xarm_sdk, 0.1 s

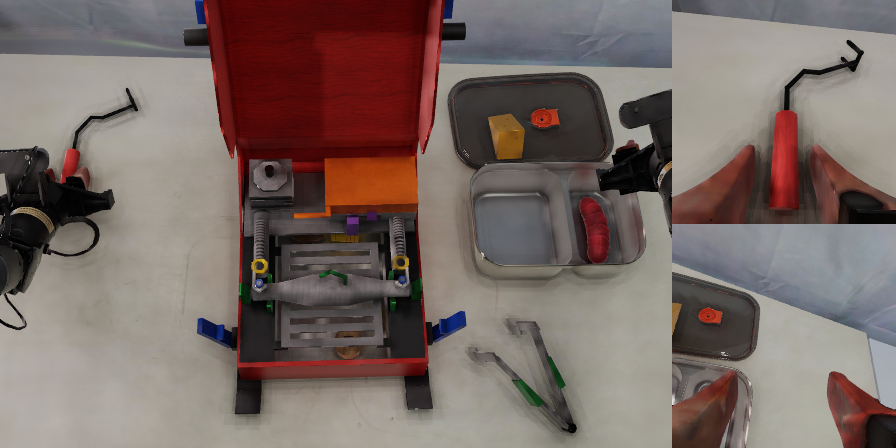R 500 -362 188, 75 -18 -64, 8 -93 36, 67. L 533 389 13, 83 -3 -56, 2 -100 9, 40. Camera -5 5 985, 44 1 -90, 3 -100 0
right.set_servo_cartesian([499.6, -361.6, 188.1, 150.2, -42.8, 26.4])
right.set_gripper_position(577)
left.set_servo_cartesian([532.8, 388.7, 13.2, 171.2, -55.6, 8.4])
left.set_gripper_position(345)

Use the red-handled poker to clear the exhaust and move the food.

right.set_servo_cartesian([460.6, -359.1, 176.3, 146.4, -44.8, 34.9])
right.set_gripper_position(586)
left.set_servo_cartesian([535.7, 390.6, 17.0, 172.7, -56.2, 7.1])
left.set_gripper_position(0)
